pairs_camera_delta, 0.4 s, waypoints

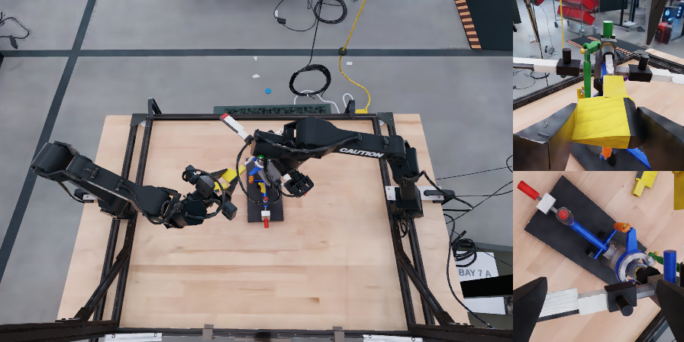R 54 0 862, -23 26 94, -60 -79 7, 78. L -75 18 876, 66 -55 51, 73 63 -27, 40. Camera 1023, -2 -40 -92

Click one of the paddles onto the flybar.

R: position x=+0 y=+0 z=+0 rotation rx=+0.0 ry=+0.0 rz=+0.1 grip=+1 | L: position x=-2 y=-2 z=-2 rotation rx=-0.4 ry=+0.2 rz=+0.3 grip=-40
